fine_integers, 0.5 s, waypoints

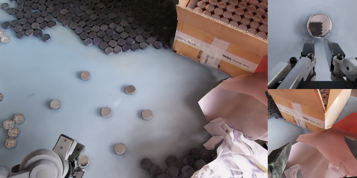R 532 -321 265, 77 24 -60, 30 -96 0, 88. L 287 221 7, 25 -7 -97, -27 -96 0, 16. Camera 114 13 957, 46 8 -89, 17 -99 0
53201,-32144,26496,-26661,-4052,-13370,8820,28747,22137,685,30498,-4272,4020,1632

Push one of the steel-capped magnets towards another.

53201,-32144,26496,-26661,-4052,-13370,8820,34007,21797,674,30499,-4280,4018,1520
